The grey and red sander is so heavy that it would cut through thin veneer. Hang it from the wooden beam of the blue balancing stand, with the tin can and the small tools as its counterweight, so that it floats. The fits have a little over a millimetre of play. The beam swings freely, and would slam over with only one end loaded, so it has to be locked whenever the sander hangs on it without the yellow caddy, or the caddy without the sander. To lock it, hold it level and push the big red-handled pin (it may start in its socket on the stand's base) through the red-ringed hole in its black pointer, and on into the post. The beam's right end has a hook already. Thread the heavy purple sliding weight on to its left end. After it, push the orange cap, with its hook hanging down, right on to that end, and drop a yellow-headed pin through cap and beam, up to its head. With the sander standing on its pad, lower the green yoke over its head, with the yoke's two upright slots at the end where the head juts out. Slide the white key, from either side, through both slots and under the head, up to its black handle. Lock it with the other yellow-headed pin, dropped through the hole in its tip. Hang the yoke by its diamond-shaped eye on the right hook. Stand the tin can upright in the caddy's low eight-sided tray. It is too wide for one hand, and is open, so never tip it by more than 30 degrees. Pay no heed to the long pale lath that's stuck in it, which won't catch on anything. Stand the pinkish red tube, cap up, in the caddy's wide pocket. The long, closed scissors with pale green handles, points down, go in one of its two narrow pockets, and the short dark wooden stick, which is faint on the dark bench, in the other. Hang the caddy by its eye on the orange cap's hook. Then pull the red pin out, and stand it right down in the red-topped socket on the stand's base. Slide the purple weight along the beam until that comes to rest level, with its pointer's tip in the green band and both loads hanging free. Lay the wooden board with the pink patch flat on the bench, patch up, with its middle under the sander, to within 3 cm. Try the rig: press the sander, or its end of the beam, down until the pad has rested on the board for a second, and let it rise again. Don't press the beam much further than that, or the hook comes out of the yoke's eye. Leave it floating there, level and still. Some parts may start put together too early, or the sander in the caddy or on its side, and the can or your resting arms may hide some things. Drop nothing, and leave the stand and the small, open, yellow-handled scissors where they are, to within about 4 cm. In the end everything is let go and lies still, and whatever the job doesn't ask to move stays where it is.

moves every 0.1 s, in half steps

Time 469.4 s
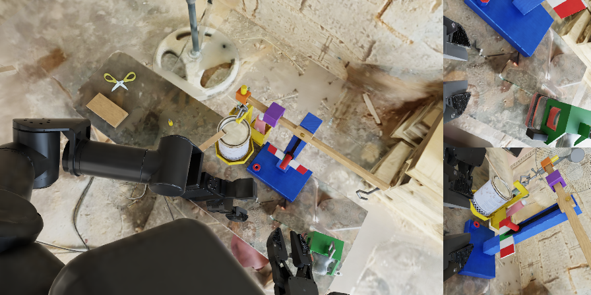C569 R541690269497532595588546487035e571624142 L518721290553585498499498400028e410633296

R487498510516492515500 L445508557501486502500
R494502507511494508500 L463506535501490502500
R496504506508494507500 L463506535499490503500
R489498510513492514500 L456506543498488501500
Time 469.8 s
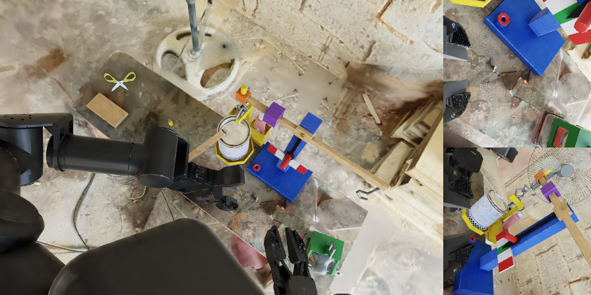C569 R538689271489522597583555496035e569627143 L510722299553585502507498400028e404629297

R487500510516490515500 L441508558501486502500e465462514
R496504506510494507500 L459508535501490502500e480470514
R497502508510496507500 L461508538501490502500
R489498510513492514500 L457504545498488501500
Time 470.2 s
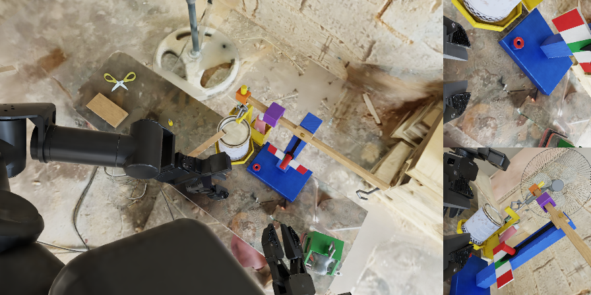C569 R535688272482512598578562507035e566631145 L502723307553585506515498401028e399623298

R487502510516490515500 L441508558500486504500
R496504506511494508500e481518507 L461506536501490502500
R496504506509494509500 L463506535501490502500
R493500508512492512500 L454508544498488501500
